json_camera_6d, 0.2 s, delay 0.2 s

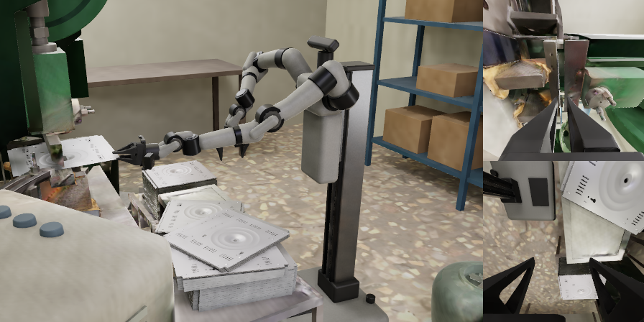R -41 -19 2036, 1 94 34, -93 13 -33, 89. L -400 -19 1570, -94 9 -34, 3 -94 -33, 15. Camera 695, 0 -94 -34
{"right": {"position": [-0.041, -0.019, 2.036], "rotation": [0.355, 0.313, -0.881, -0.935, 0.130, -0.331], "gripper": 0.089}, "left": {"position": [-0.400, -0.019, 1.570], "rotation": [0.351, 0.315, -0.882, 0.029, -0.945, -0.326], "gripper": 0.015}}

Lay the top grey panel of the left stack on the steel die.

{"right": {"position": [-0.041, -0.019, 2.036], "rotation": [0.355, 0.313, -0.881, -0.935, 0.130, -0.331], "gripper": 0.089}, "left": {"position": [-0.398, -0.009, 1.569], "rotation": [0.352, 0.326, -0.877, 0.009, -0.938, -0.346], "gripper": 0.016}}
